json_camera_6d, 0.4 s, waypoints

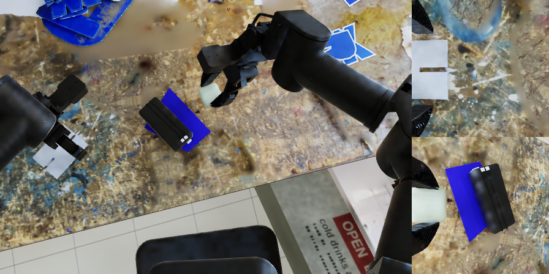R 13 -110 1030, -46 39 80, -40 -89 21, 48. L -360 12 1063, 0 24 97, 77 62 -16, 99. Camera 1046, 0 -23 -97
{"right": {"position": [0.013, -0.110, 1.030], "rotation": [-0.793, 0.226, -0.565, -0.403, -0.891, 0.210], "gripper": 0.048}, "left": {"position": [-0.360, 0.012, 1.063], "rotation": [0.638, -0.749, 0.180, 0.770, 0.619, -0.155], "gripper": 0.099}}

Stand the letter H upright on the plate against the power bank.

{"right": {"position": [0.013, -0.109, 1.029], "rotation": [-0.796, 0.220, -0.564, -0.396, -0.894, 0.211], "gripper": 0.037}, "left": {"position": [-0.360, 0.014, 1.069], "rotation": [0.638, -0.749, 0.180, 0.770, 0.619, -0.155], "gripper": 0.098}}
